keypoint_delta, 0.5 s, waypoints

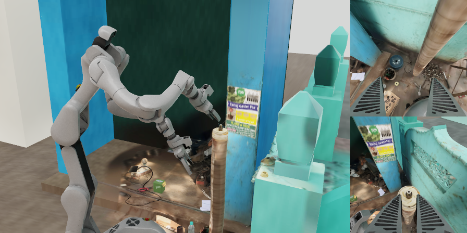R 225 711 1922, 54 71 46, 65 0 -76, 37. L 100 1113 2087, 49 87 -4, -10 1 -100, 119. Base. Camera 1885, 0 34 94, 100 0 0

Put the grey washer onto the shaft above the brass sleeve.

done
